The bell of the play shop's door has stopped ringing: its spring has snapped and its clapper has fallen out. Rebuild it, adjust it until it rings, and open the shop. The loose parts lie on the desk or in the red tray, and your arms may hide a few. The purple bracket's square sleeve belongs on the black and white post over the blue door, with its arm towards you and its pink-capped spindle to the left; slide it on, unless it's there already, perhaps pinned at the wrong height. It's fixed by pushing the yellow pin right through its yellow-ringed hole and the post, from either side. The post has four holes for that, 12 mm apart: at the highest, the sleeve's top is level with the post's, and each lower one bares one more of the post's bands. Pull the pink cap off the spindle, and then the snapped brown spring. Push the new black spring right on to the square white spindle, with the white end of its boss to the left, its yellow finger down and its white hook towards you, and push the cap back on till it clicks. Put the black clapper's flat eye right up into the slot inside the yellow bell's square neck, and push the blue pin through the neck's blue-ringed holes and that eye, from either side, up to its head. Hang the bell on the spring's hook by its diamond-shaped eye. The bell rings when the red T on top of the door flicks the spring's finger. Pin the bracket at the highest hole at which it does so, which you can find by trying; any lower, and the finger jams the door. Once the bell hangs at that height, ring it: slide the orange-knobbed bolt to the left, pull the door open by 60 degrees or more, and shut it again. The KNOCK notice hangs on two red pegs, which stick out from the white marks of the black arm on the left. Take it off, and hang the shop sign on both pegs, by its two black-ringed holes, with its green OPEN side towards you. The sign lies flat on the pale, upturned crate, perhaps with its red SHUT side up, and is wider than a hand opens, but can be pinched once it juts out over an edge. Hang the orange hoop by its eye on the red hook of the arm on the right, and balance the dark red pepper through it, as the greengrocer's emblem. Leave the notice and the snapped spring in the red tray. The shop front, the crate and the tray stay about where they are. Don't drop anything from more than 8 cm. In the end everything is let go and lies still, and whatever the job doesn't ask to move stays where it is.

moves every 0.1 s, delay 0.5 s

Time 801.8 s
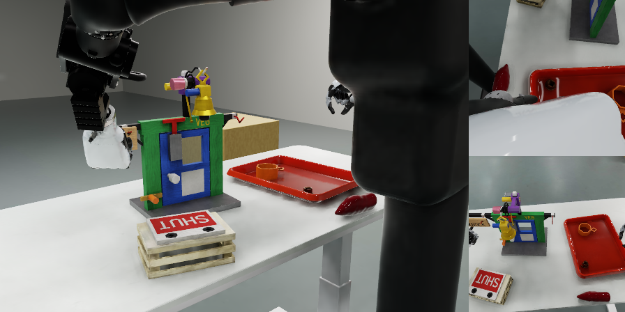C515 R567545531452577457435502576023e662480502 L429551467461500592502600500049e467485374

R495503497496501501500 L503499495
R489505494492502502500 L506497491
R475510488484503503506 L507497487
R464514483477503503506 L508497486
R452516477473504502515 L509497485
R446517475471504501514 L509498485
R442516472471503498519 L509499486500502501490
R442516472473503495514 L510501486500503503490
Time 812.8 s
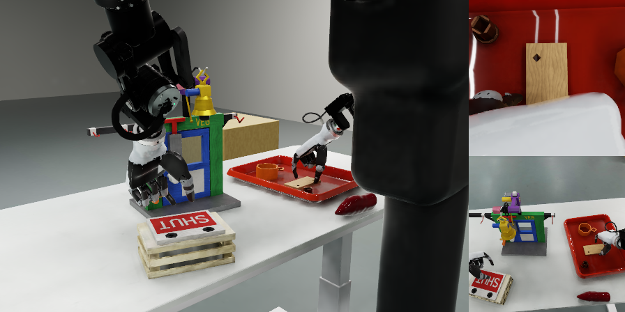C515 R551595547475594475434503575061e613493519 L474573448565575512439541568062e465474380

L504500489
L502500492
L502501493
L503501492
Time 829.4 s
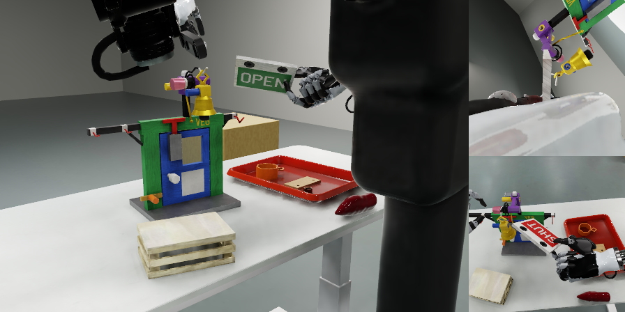C515 R527521481401485506485578439007e642496513 L487497465551553568486427567024e472466356

L503501501e501506499
Le501505498
L501506499
L500503500
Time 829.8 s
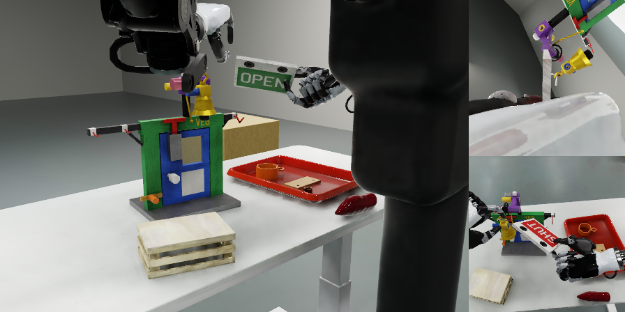C515 R527521481401485506485578439007e642496513 L498502467544560566511423563024e471474357

hold
hold
hold
hold
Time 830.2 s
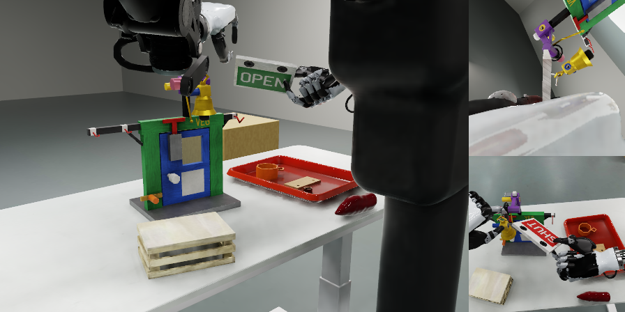C515 R527520481401485506484578439007e642495514 L500501467543561567514422562024e471476358

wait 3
L503504504501500499500
L505508509501501499500
L507510511
L508510512e500524507
L508509511e502526505
L508515507499501497500
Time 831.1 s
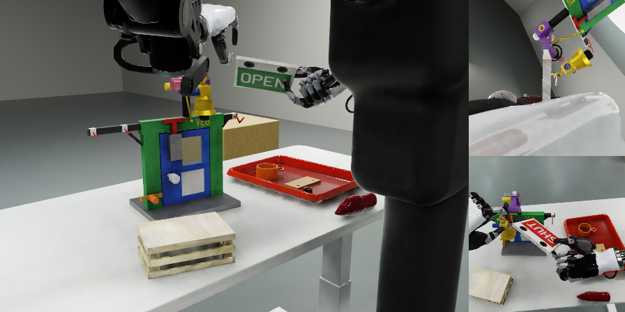C515 R527521481401485506485578439007e642495514 L500502468543561566514423562024e471477358

L505508504499500498473
L503502502500500500473
L502500500500500500493
hold
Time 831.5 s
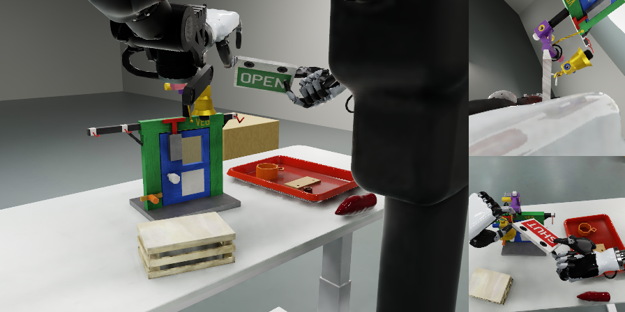C515 R527521481401485506484578439007e642495514 L502505472544560567515422561024e470483361

hold
hold
hold
hold
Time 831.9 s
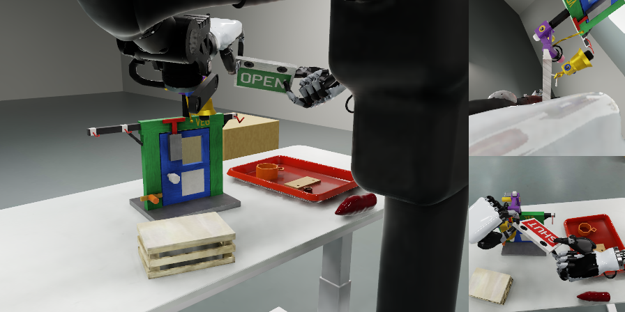C515 R527521481401485506484578439007e642495514 L503508474545560566513422561008e470487363

hold
hold
R500499499499499500522
R500499500499499500522
R499500500500500500513
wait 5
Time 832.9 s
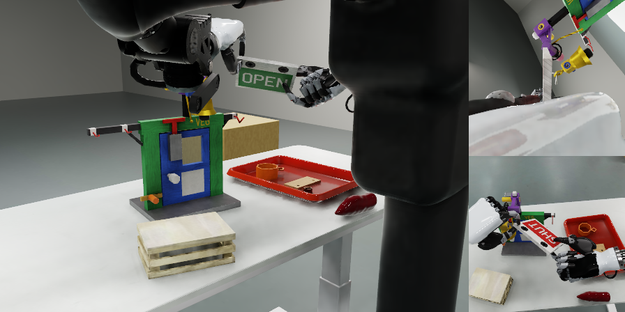C515 R527520481401485505485577439018e641495514 L504508474545560566513422561008e470487363

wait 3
R510501500
R519502499
R525508505504500500500
R526511509509499500500 Le504510496
R516516520518498500500 Le505513495
R506519529526496501500 L501506498
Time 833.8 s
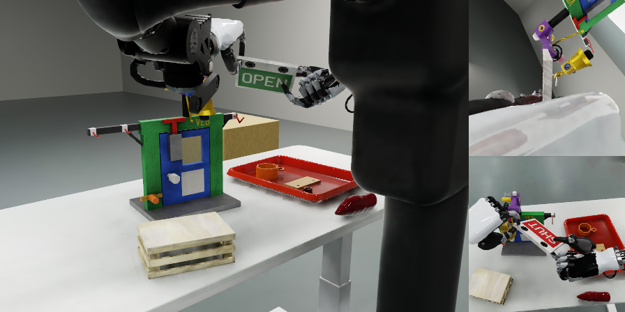C515 R528520481401485505485578439019e642494513 L504508474545560566513422561008e470487363

R499520535530495502505
R498520535531494502505 L499498501
R496520533532492502509 L499498501e505512495
R496520531532491502508 Le506514495
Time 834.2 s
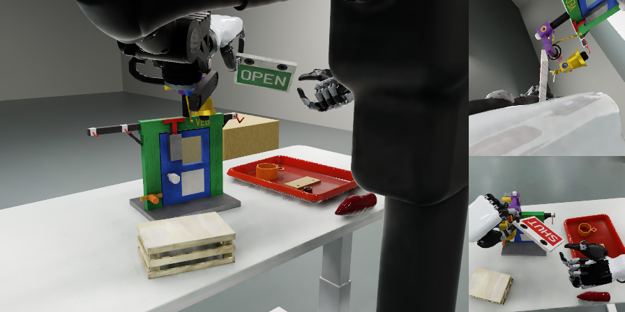C515 R536524483401484502485583447019e648490512 L504507474545560567514422561008e470488362

R495520528531491502511 L503508488496502502496
R494520526531491502508 L503506481494503506496
R493520525531489501510e484496508 L500516464485502505496
R493520524530488500508e483495508 L497526451477502503496
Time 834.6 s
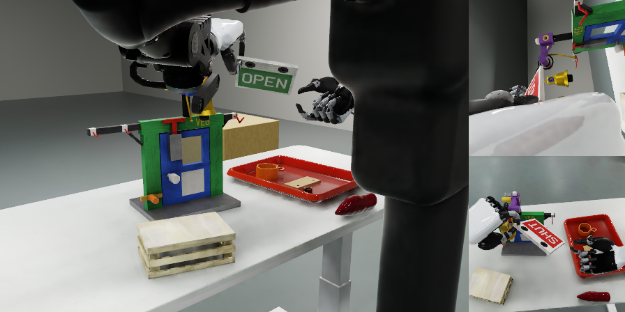C515 R537534497402484485486598486022e647488513 L503507474545560567514422561008e471490361

R493519524530487500510 L479538454472497501496
R493520523530486500508 L462543464471492500496
R493521522529485499511 L447537477475488501496
R493520522529485498508 L439528486479486502496
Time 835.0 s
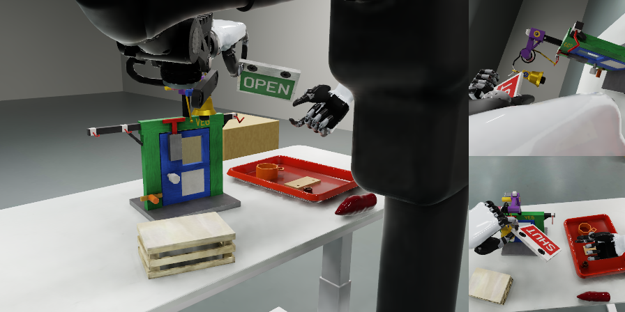C515 R536543509406494466483594530033e642488515 L505510468545566561517427566008e473487357

R493519522528484497510 L434519494482483500496
R493519522527483497508 L433514498484481498496
R492519522527483496511 L433509502487480496496
R493519522527482494508 L434506506489479495496
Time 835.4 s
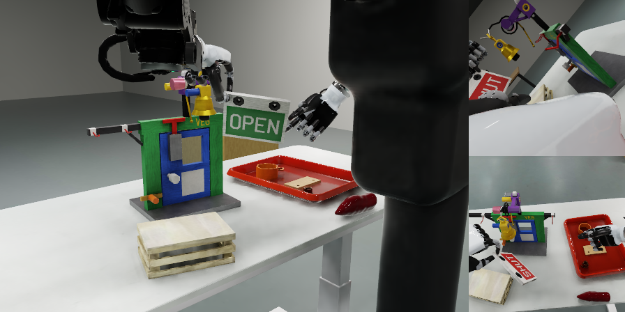C515 R534553519415515450475572564043e635488517 L495525453543583535510457590008e475473349

R492518521527481493510 L435504511493477493496e490527519
R492517522526482493508 L437503515496476491496e490529524
R492516521525481492510 L452511515497480491496
R493516521525481491508 L463508520499485493496
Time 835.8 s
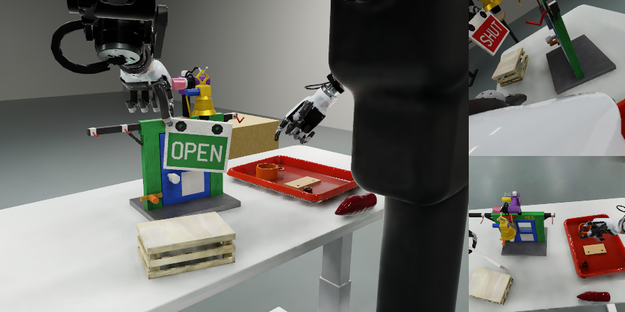C515 R532561529430542443460543581053e627488519 L467535449537590521484484597008e475473351

R492515521525481490510 L479504522501493495496
R492514521525481490508 L489503522502498497496
R492513521525481489510 L498501515502500498496
R493513520524481488507 L503499507
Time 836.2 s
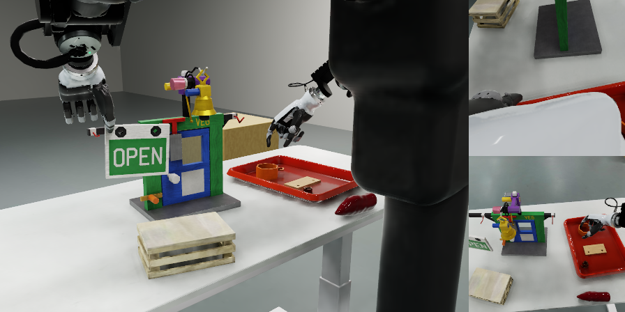C515 R529569539451570448441516579063e618489520 L439539451537590523451498587008e471481358

R493512519524481488500 L504499502
R494511519524481488500 L504499502
R495510517521483489500 L504499502
R495508515518486491500 L504499502
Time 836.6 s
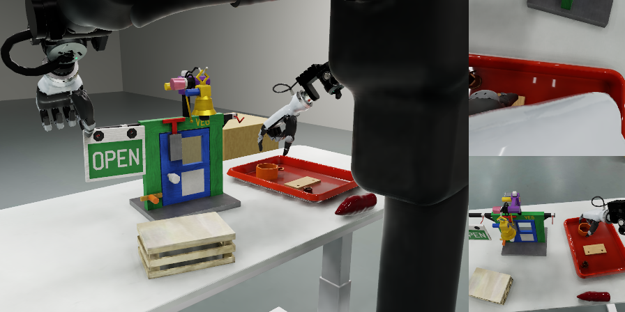C515 R527575548476592469422500562074e607489519 L428542458538589527441501581008e468486367

R496506510512490493500 L503500500
R498504506508493495500
R500503502504496498500
hold
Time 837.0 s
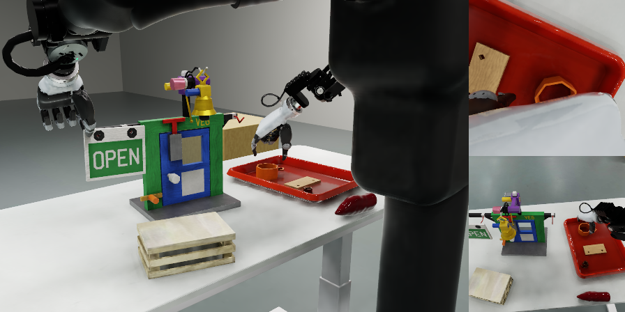C515 R525580556497600499408498538078e596490516 L428542459538589527441500581008e468487368

hold
hold
hold
L500501501
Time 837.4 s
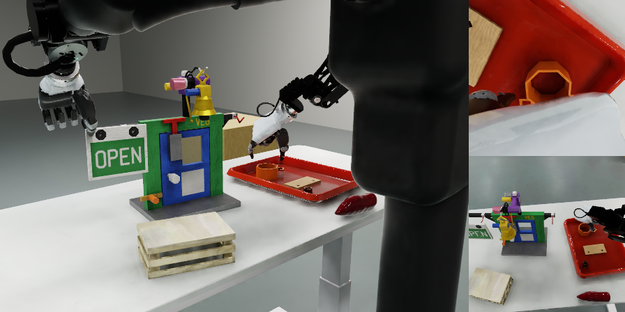C515 R523582560505599516403501525078e591492514 L429542459539588527441501581008e468487368

L499501503500500499496
L498501503
L498501504
L499501503501500499496
L499501503
L497501503
L498500504
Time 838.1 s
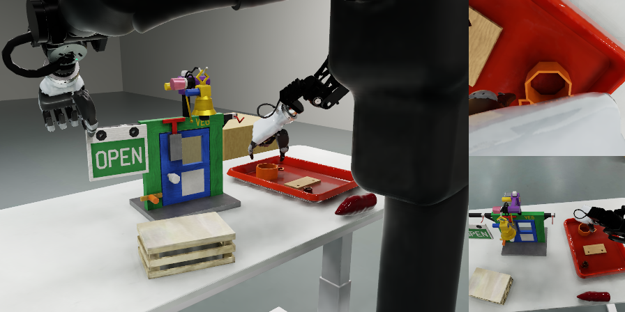C515 R523582560505599516403501524078e591492513 L429542459540587527442501581008e468488369

L498500504
L498500504
L498501503
L498501503
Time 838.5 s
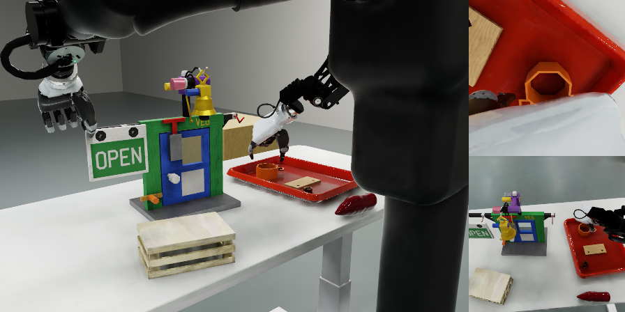C515 R523582560505599516403501524078e591492513 L428543460541587528442502581008e468488370

L498501503
L498500504
L498501504
L498501504
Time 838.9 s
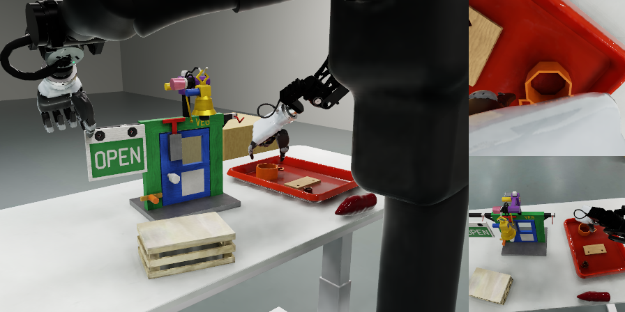C515 R523582560505599517403501524078e591492513 L428543461541587528441501581008e468489372

L498500503
L498500503
L498501503
L498501504
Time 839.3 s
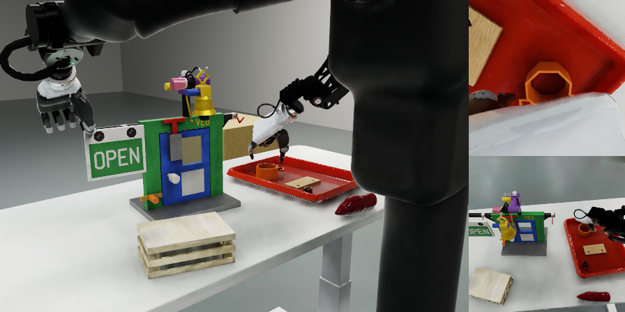C515 R523582560505599517403501524078e591492513 L427543462541587528441501581008e468489373

L498501504
L498501504
L499501503
L498500503
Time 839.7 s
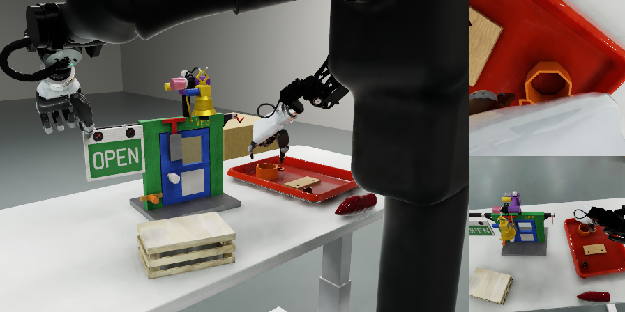C515 R523582560505599517403501524078e591492513 L426544463541587528441501581008e468490375

L498500503
L498500503
L499501503
L499500502
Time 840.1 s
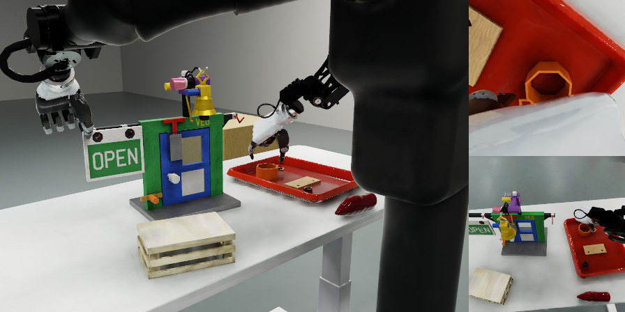C515 R523582560505599517403501524078e591492513 L425544465541587528441501581008e467490377

hold
hold
hold
hold
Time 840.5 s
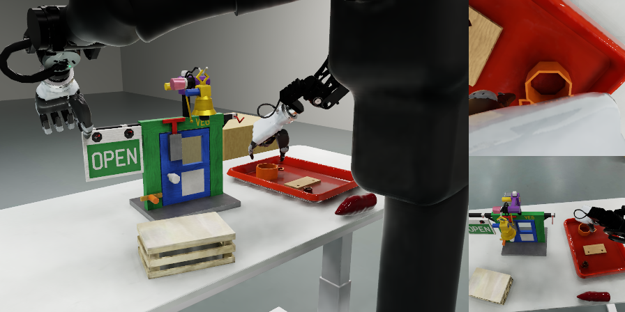C515 R523582560505599517403501524078e591492513 L425544466541587528441501581008e467490378

L500500500500500500521
L500500500500500500521
L500500500500500500513
hold
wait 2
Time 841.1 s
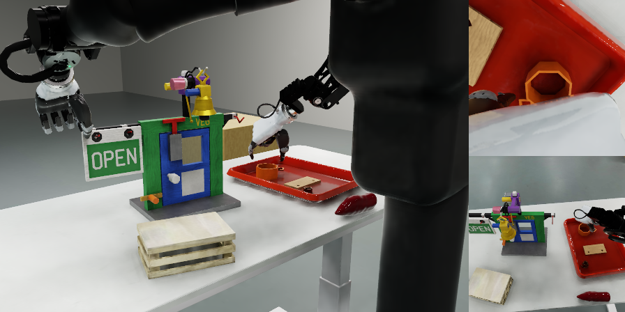C515 R523582560505599517403501524078e591492513 L425544466541587528441501581008e467490378

hold
hold
hold
hold
